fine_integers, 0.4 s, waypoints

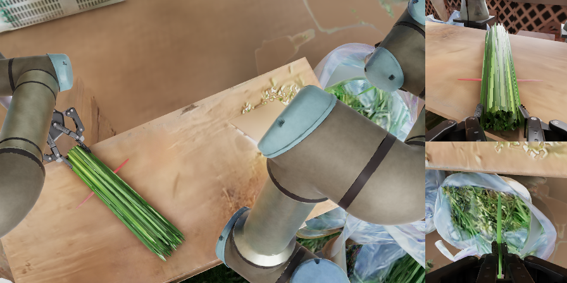R 366 -627 70, 0 -1 -100, 100 7 0, 5. L 490 86 16, -77 -34 -54, -40 92 0, 46. Camera -16 -32 1353, 30 -13 -95, -39 -92 0
36564,-62681,6969,21359,22993,-76,531,48985,8602,1578,4416,-21067,2385,4634

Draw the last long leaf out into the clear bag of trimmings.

37263,-63975,-9903,21450,23059,19,514,49004,8626,1628,4418,-21032,2430,4202
